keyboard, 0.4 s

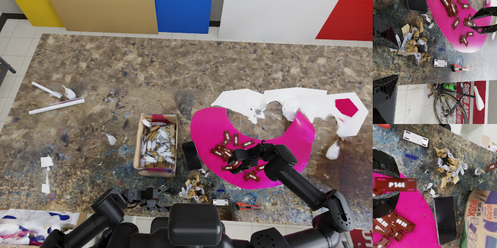R 224 1162 282, -46 88 -9, -17 1 99, 27. L -65 1168 120, 76 65 1, 4 -3 -100, 49. Camera 1280, 0 91 41, 100 0 0

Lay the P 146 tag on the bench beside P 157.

R> a62 r20 s13 e9 j1 x13 L> d85 r25 w74 e2 j3
